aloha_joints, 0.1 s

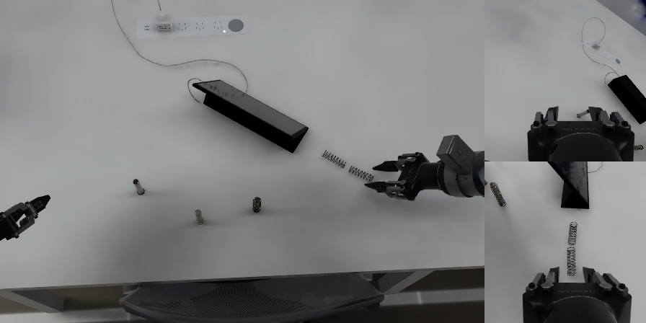R joints -57 39 7 88 11 -24 -53, 467 -264 23, 33 54 -78, 85 -52 0, 39. L joints 69 35 20 -130 -138 -12 8, 378 345 213, 66 -25 -71, 17 -87 47, 52. Camera 93 25 1002, 40 -2 -92, -6 -100 0
[1.212, 0.618, 0.355, -2.274, -2.405, -0.210, 0.148, 0.51, -0.999, 0.678, 0.114, 1.530, 0.200, -0.412, -0.918, 0.38]

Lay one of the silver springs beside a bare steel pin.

[1.212, 0.618, 0.355, -2.274, -2.405, -0.210, 0.148, 0.53, -0.986, 0.700, 0.098, 1.507, 0.188, -0.406, -0.912, 0.32]
